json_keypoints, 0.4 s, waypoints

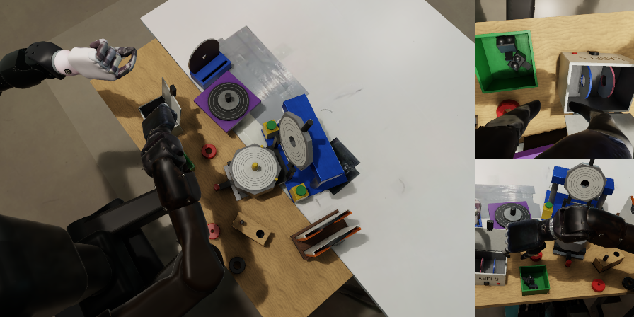R 380 173 116, 3 13 -99, -4 99 13, 28, tips -19 83 181, -20 130 191, -27 87 128, -44 92 126, -64 97 121. L 423 298 294, 100 8 0, 7 -96 26, 0, tips -2 112 160, -3 141 166, 13 111 115, 30 104 112, 46 110 111. Camera 399 -187 917, 13 24 -96, 85 -52 -1
{"right": {"points": [376.6, 157.9, 234.6, 381.2, 149.3, 112.7, 379.1, 196.8, 118.7], "thumb": [-19.4, 82.9, 181.5], "index": [-19.7, 129.7, 190.8], "middle": [-26.8, 87.1, 128.0], "ring": [-44.3, 91.9, 125.6], "little": [-64.0, 97.2, 121.0]}, "left": {"points": [303.0, 289.1, 294.4, 423.4, 288.7, 296.8, 421.9, 307.9, 291.5], "thumb": [-2.0, 112.0, 160.4], "index": [-3.5, 141.1, 165.7], "middle": [12.6, 111.1, 114.9], "ring": [29.8, 104.4, 112.0], "little": [45.8, 109.9, 111.5]}}

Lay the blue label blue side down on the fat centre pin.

{"right": {"points": [360.5, 235.3, 193.4, 383.6, 212.0, 75.6, 377.0, 259.1, 74.6], "thumb": [-19.4, 83.0, 181.4], "index": [-19.7, 129.5, 190.8]}, "left": {"points": [303.0, 289.1, 294.1, 423.3, 288.7, 296.8, 421.9, 307.9, 291.5], "thumb": [-2.0, 111.9, 160.4], "index": [-3.5, 140.9, 165.6]}}
